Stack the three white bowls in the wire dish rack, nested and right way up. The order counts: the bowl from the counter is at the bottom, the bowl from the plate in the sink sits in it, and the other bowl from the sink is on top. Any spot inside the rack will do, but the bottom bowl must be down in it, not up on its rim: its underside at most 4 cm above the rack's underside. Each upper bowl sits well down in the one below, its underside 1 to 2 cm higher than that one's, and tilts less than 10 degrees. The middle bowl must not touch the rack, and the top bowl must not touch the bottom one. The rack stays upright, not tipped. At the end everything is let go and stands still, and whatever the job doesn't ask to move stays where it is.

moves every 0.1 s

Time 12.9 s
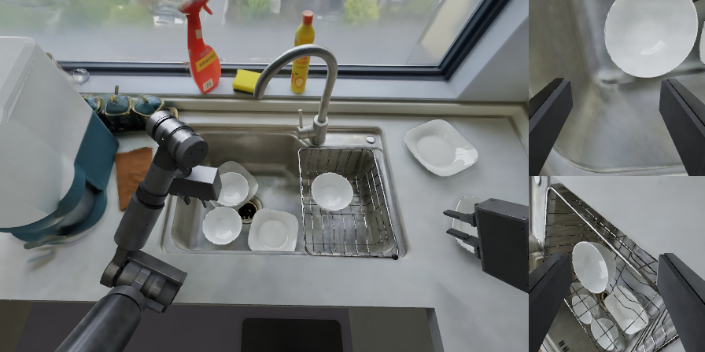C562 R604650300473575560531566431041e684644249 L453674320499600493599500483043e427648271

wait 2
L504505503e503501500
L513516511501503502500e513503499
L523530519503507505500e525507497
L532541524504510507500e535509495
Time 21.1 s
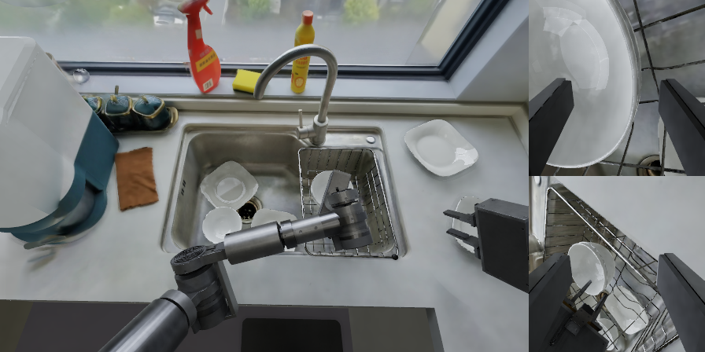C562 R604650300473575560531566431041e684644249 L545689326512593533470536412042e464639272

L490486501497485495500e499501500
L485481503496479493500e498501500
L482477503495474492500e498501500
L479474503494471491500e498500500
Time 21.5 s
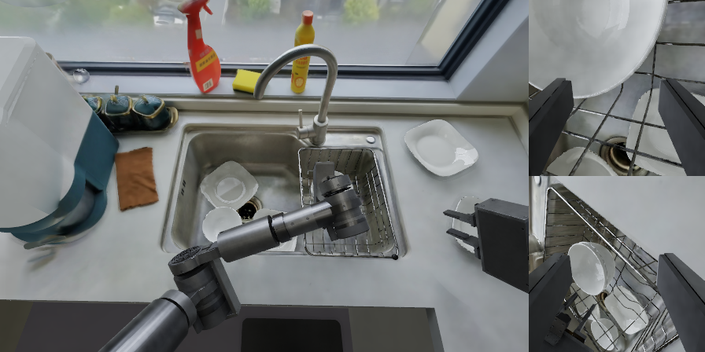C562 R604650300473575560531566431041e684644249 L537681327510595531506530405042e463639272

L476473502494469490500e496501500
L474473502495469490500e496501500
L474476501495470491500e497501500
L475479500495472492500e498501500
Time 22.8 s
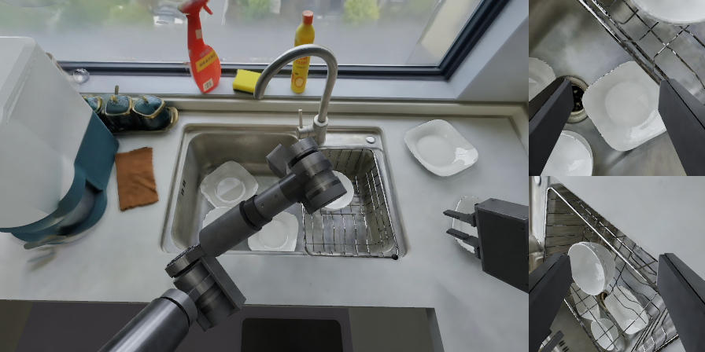C562 R604650300473575560531566431041e684644249 L521666328509596525570511429042e462640272

L493509502497493501500e499501500
L486518503496486502500e497501500
L479526504494481504500e496502500
L472532504492476505500e495501501
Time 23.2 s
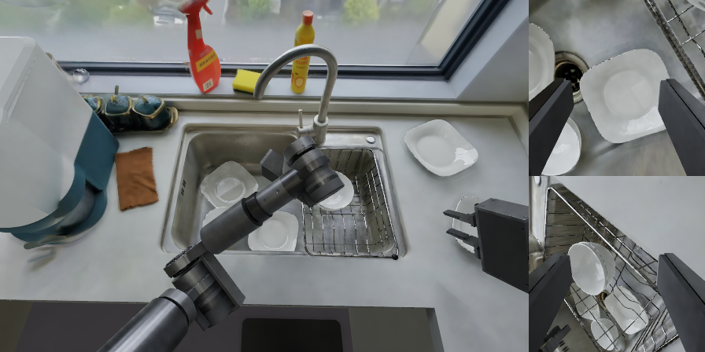C562 R604650300473575560531566431041e684644249 L515672329502598520582510444042e461640273

L468536502492472506500e494502501
L463538500492471508500e494502501
L460539497493469509500e494502501
L459537495494469510500e494502500
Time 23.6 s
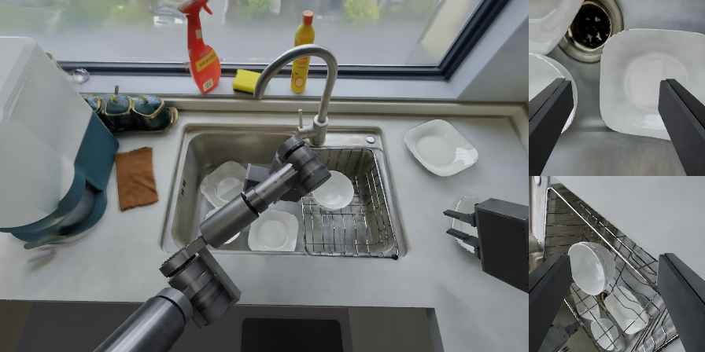C562 R604650300473575560531566431041e684644249 L500688329485599506598516485042e459641273

L459534493494470510500e495502500
L461531491496472510500e495502501
L465526490497476510500e494502501
L470521491497480509500e496500501
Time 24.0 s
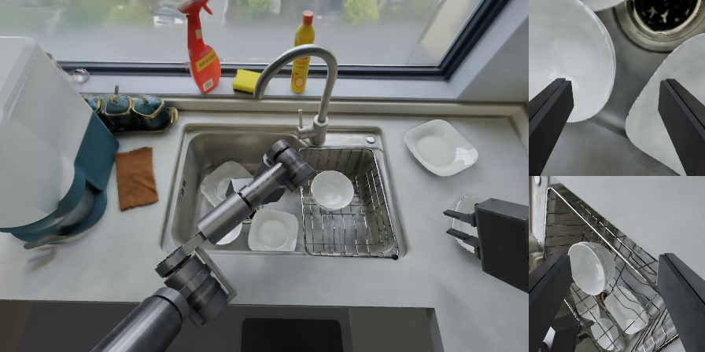C562 R604650300473575560531566431041e684644249 L484701326471595490592531525042e456642273

L478515493498485507500e498500501
L487508496499492504500e498501500
L495503498e499501500
hold
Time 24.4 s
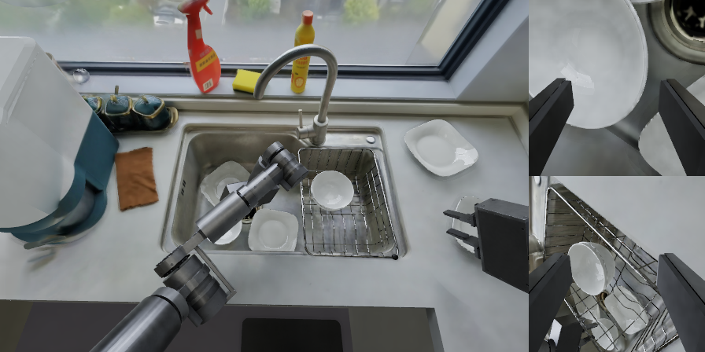C562 R604650300473575560531566431041e684644249 L477706323466593484585538537042e456642273

hold
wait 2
L500513501e502502499
L499539502e505505496
L498544500e505506495
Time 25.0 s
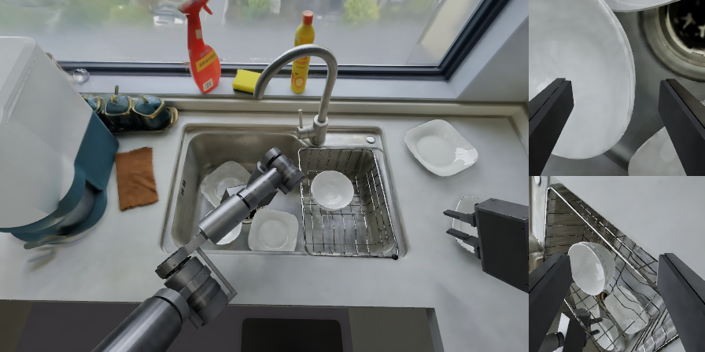C562 R604650300473575560531566431041e684644249 L476716324466593484584537538042e456643272

L498522497e503503498
L500504498
hold
hold
hold
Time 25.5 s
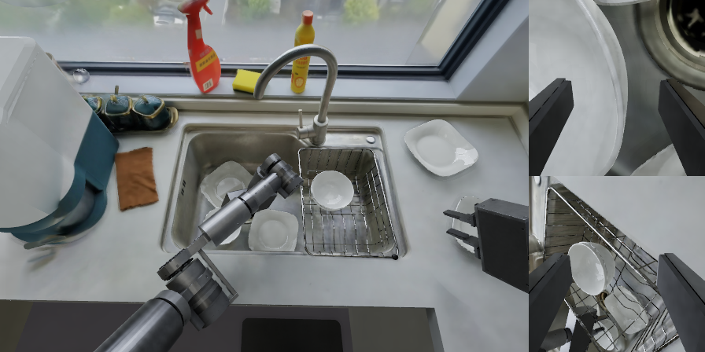C562 R604650300473575560531566431041e684644249 L476719324466593483584538538042e457643272

L500500500500500500460
L500500500500500500460
L500500500500500500479
hold
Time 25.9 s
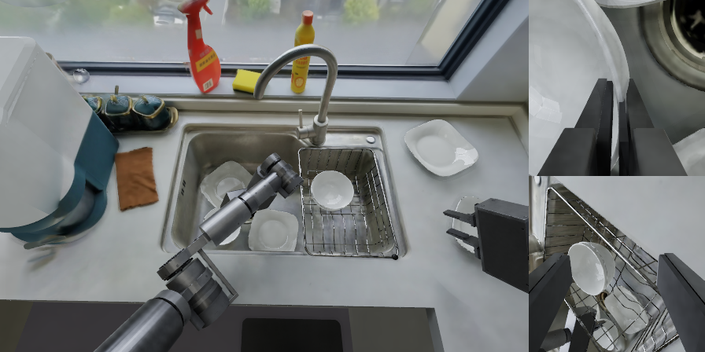C562 R604650300473575560531566431041e684644249 L476719324465592483584539538002e457643272

hold
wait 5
L502497502501501500499e500499500
L506490507501505499499e500497502
L513481513502511497499e501493504
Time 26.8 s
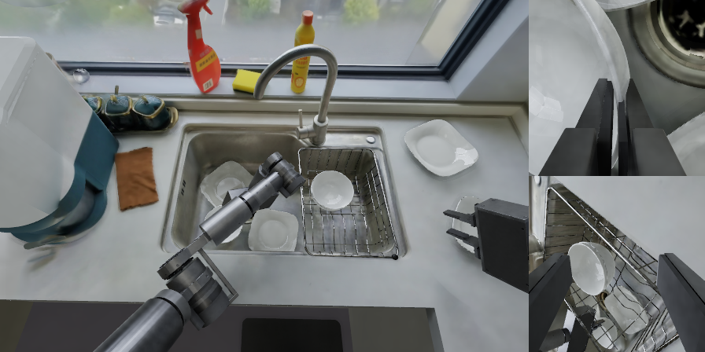C562 R604650300473575560531566431041e684644249 L478717326466593486587536533002e457642273

L519470519503516496499e501489506
L524461522504521496499e503485508
L530453523505525496499e503483509
L534447522505529496499e504480509
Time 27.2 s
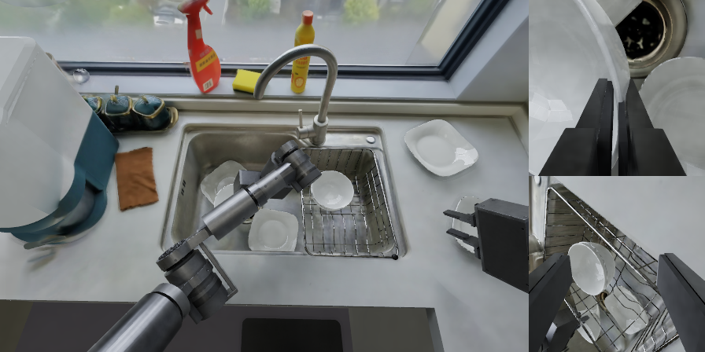C562 R604650300473575560531566431041e684644249 L488702333470595500595530508002e458637275

L536441520506532497499e504477510
L539437516507534499499e504475510
L539436511507536501499e506474509
L540436504507537503499e506474508
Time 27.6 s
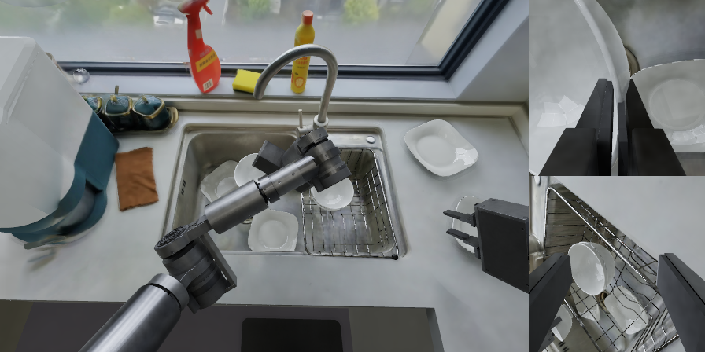C562 R604650300473575560531566431041e684644249 L507674340479595524584530454002e460626279

L539437499508537505499e505473508
L537439494508537506499e504473507
L533444488508536508499e504474506
L530450485508533509499e504476505
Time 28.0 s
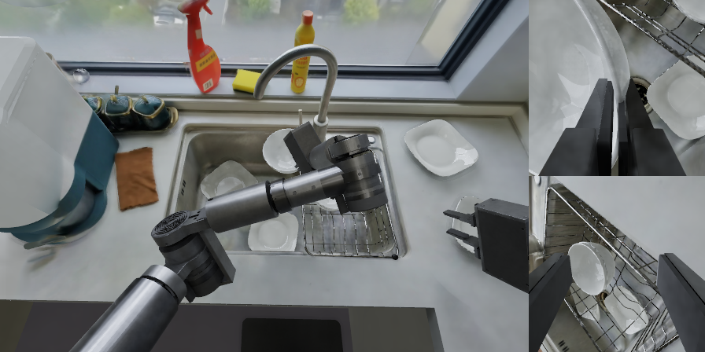C562 R604650300473575560531566431041e684644249 L522650336489590543543543421002e462615282

L526456483507530510499e505477504
L522462483507527510499e504480503
L518469484506523509499e502483502
L513477486505519507499e501486502
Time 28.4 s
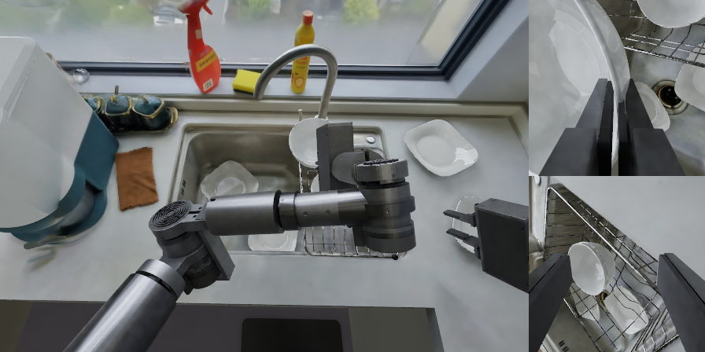C562 R604650300473575560531566431041e684644249 L531635328497584553503554416002e464607283

L509483489504513505499e501490501
L504490494503507504499e501494500
L502496498501503502499e501497500
hold
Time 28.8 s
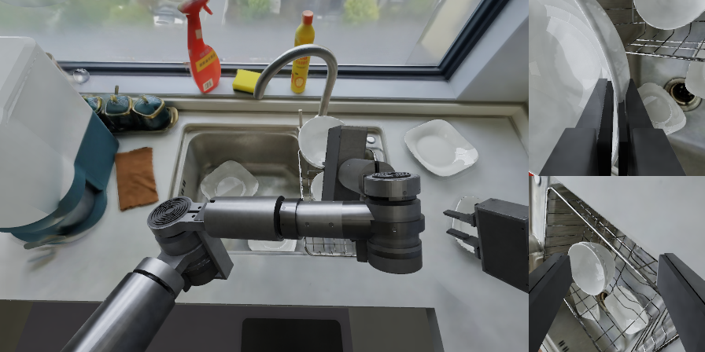C562 R604650300473575560531566431041e684644249 L533632326498583556492556418002e464606283

hold
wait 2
L503511502498501500499e499507499
L512540506494506500499e499525496
L520574508489512500499e499546491
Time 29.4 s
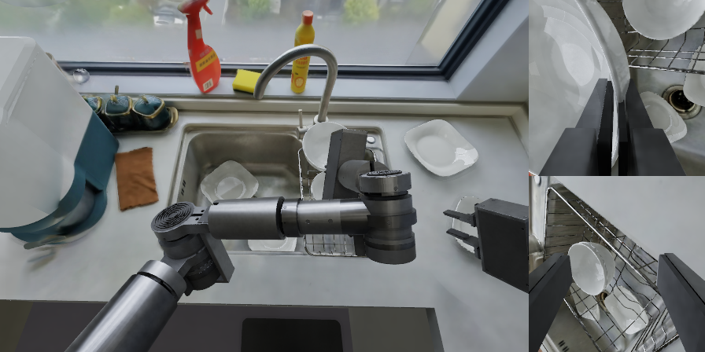C562 R604650300473575560531566431041e684644249 L537643328502585552485552416002e464612282

L521598504486515500499e499559486
L519605497486514499499e499560481
L514594491488512499499e500551480
L507562491492507500499e500533485
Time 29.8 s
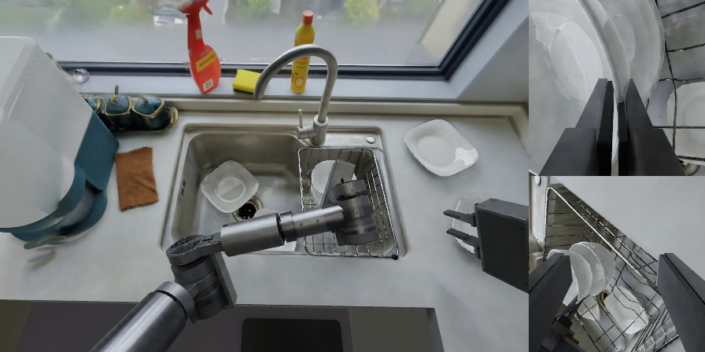C562 R604650300473575560531566431041e684644249 L545681327512593535468537413002e464633276

L502526494497502500499e501513493
L501505498
hold
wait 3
L500503500e500501499
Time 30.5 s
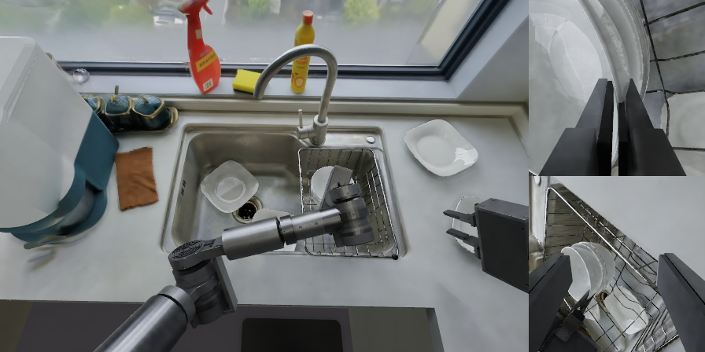C562 R604650300473575560531566431041e684644249 L545685327512593534467536413002e464636274

L500508500e500503498
L499509499e500504498
L499505499e500502499
hold
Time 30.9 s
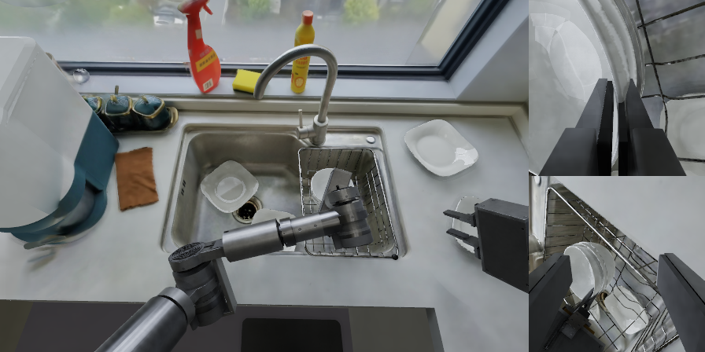C562 R604650300473575560531566431041e684644249 L545687326513593533467536413002e464637274

hold
hold
hold
L500500500500500500540
L500500500500500500540
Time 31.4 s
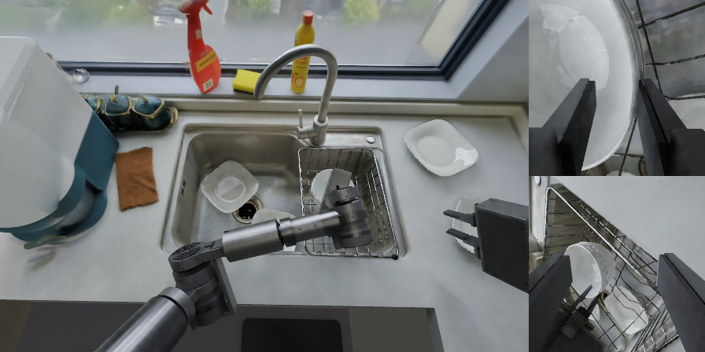C562 R604650300473575560531566431041e684644249 L545687326513593533467536413019e464637274

L500500500500500500523
hold
hold
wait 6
L498482498e501493503
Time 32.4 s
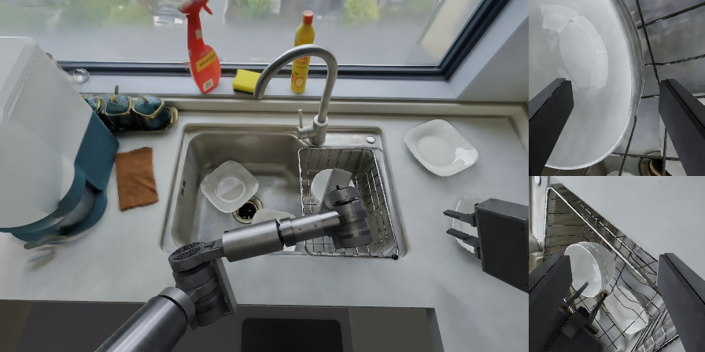C562 R604650300473575560531566431041e684644249 L545686326512593534467536413042e464636274

L492444492e500479510
L487417487e500469514
L489430489e500473511
L496468496e500487505
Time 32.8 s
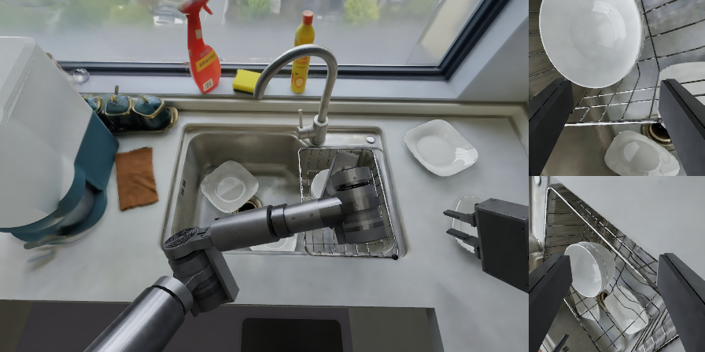C562 R604650300473575560531566431041e684644249 L540660322513593534467536413042e463627278

L500493500
hold
hold
hold
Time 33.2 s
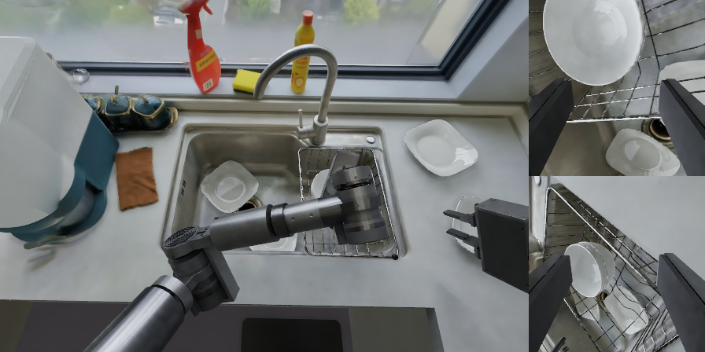C562 R604650300473575560531566431041e684644249 L540659322513593534466536413042e463626278

hold
hold
hold
hold
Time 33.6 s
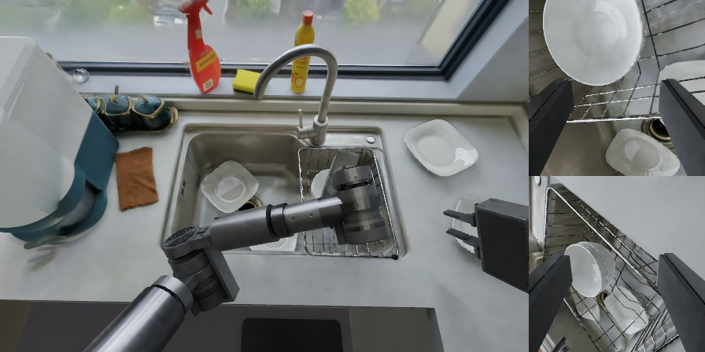C562 R604650300473575560531566431041e684644249 L540659322513593534467536413042e463626278

hold
hold
hold
hold
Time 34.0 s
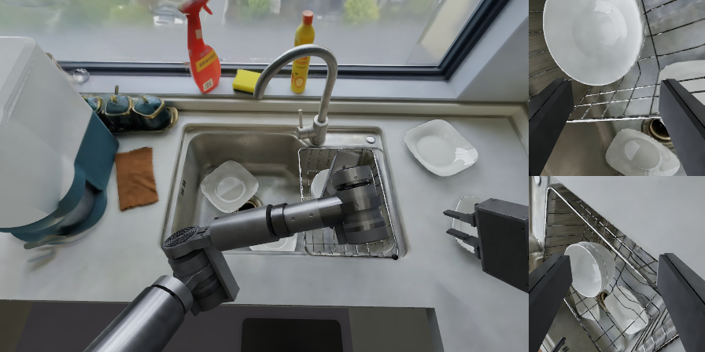C562 R604650300473575560531566431041e684644249 L540659322513593534467536413042e463626278

done
